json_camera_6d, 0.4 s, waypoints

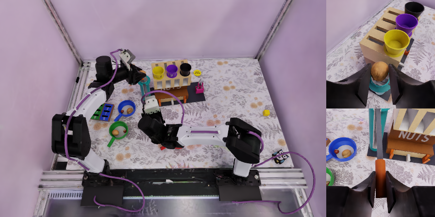R -49 12 906, -20 -67 71, 96 -27 1, 18. L -101 -173 925, 80 -41 44, 59 69 -43, 31. Camera 967, -2 -50 -86
{"right": {"position": [-0.049, 0.012, 0.906], "rotation": [-0.188, -0.690, -0.699, 0.962, -0.274, 0.011], "gripper": 0.018}, "left": {"position": [-0.101, -0.173, 0.925], "rotation": [0.127, -0.603, -0.788, 0.588, 0.685, -0.430], "gripper": 0.031}}

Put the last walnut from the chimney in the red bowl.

{"right": {"position": [-0.049, 0.012, 0.906], "rotation": [-0.189, -0.690, -0.699, 0.962, -0.274, 0.010], "gripper": 0.000}, "left": {"position": [-0.101, -0.176, 0.920], "rotation": [0.124, -0.593, -0.796, 0.587, 0.690, -0.423], "gripper": 0.000}}
